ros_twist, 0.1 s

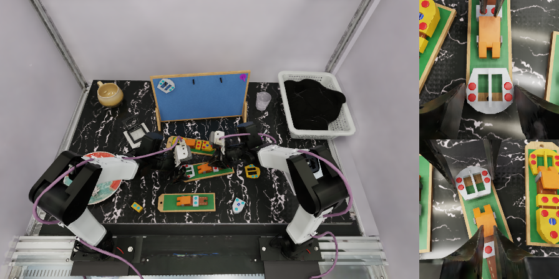R 297 -44 68, 5 90 -43, 100 -6 -1, 9. L 277 50 39, 17 -82 -54, -98 -21 1, 61. Camera -124 -21 889, 54 -2 -84, 0 -100 2

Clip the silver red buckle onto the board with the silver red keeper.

right_twist: {linear: {x: -0.015, y: -0.018, z: -0.083}, angular: {x: -0.04, y: 0.09, z: -0.02}}
right_gripper: {position: 0.008}
left_twist: {linear: {x: 0.009, y: -0.012, z: -0.022}, angular: {x: -0.02, y: -0.03, z: -0.02}}
left_gripper: {position: 0.050}
